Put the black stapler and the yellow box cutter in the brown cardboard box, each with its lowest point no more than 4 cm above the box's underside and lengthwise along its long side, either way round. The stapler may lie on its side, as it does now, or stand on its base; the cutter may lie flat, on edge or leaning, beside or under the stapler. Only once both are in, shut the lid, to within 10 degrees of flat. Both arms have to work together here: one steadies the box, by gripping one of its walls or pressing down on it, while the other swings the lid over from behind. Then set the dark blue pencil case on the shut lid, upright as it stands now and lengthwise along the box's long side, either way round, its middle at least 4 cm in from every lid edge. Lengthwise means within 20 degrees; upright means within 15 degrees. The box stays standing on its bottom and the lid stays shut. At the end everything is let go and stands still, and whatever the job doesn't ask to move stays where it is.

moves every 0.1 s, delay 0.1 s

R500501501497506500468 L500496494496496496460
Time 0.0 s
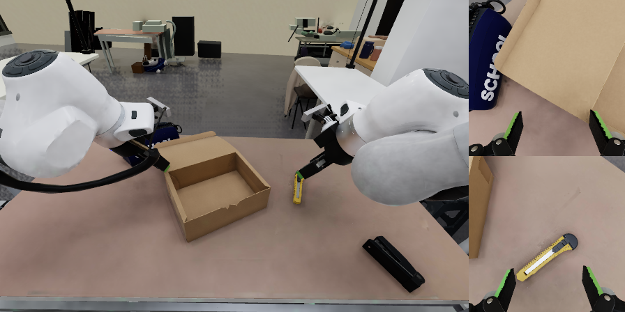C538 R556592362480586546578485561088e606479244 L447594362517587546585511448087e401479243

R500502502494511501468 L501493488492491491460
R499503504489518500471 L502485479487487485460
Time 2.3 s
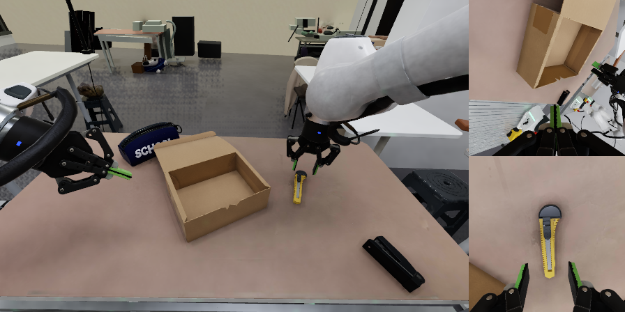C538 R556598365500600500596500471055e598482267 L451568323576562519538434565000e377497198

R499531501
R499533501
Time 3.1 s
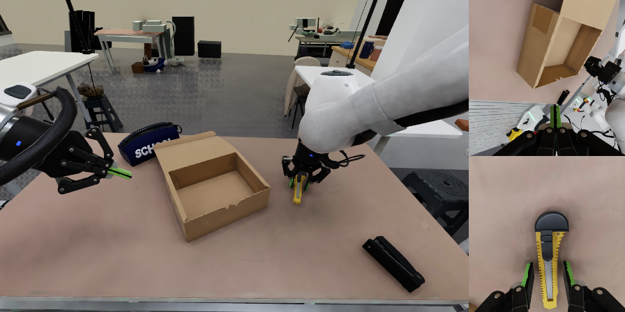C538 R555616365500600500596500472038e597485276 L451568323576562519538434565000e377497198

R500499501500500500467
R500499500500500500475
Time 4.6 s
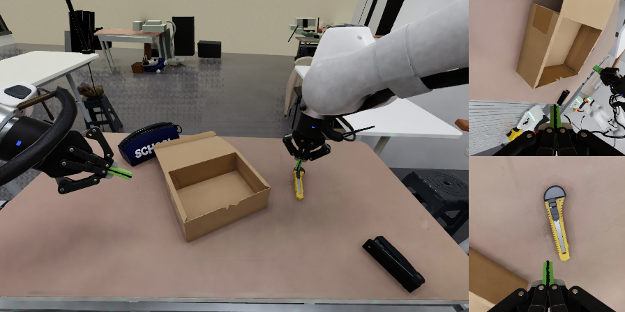C538 R547592364497600502592503462000e597481263 L451568323576562519538434565000e377497198

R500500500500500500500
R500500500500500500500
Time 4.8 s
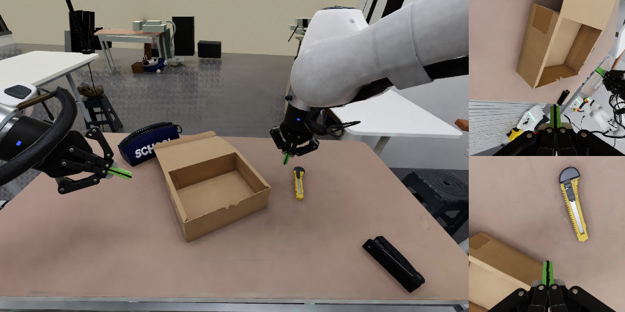C538 R539587361496600504590506456000e597481261 L451568323576562519538434565000e377497198

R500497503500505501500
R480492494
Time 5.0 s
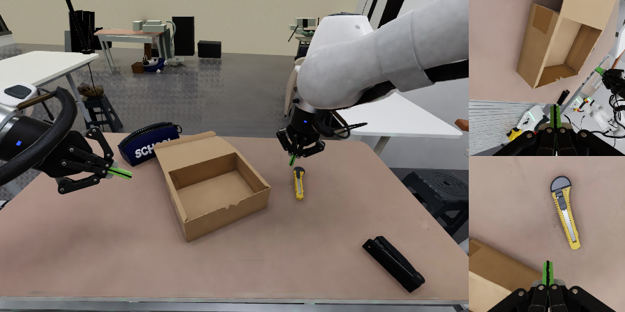C538 R542588363496600504589506454000e597481262 L451568323576562519538434565000e377497198

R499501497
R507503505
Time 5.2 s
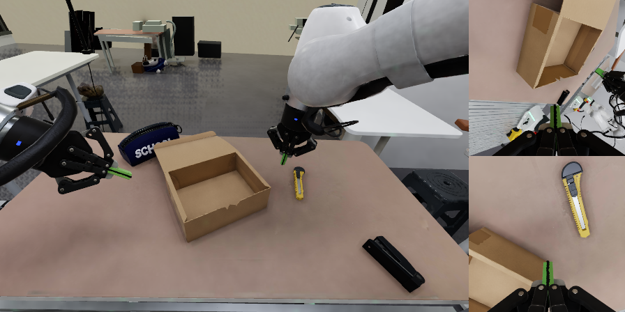C538 R538587361496600504589506454000e596481261 L451568323576562519538434565000e377497198

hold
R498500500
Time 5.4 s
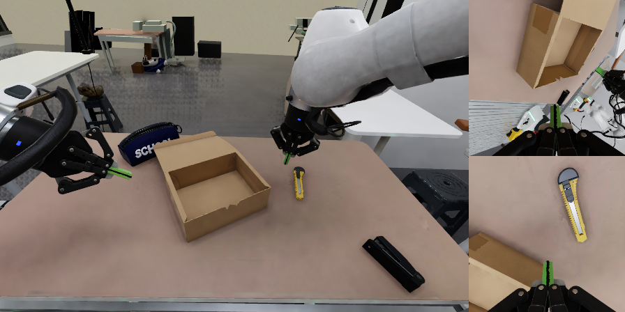C538 R539587362496600504589506454000e597481261 L451568323576562519538434565000e377497198

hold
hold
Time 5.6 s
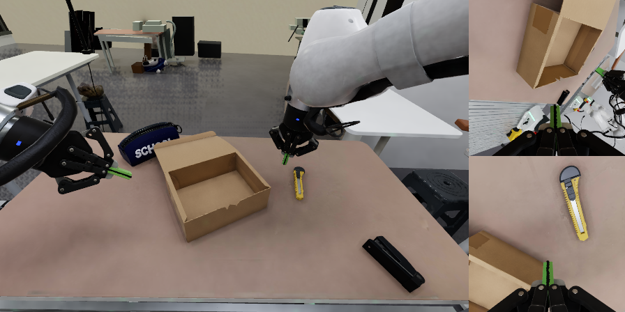C538 R539587362496600504589506454000e597481261 L451568323576562519538434565000e377497198

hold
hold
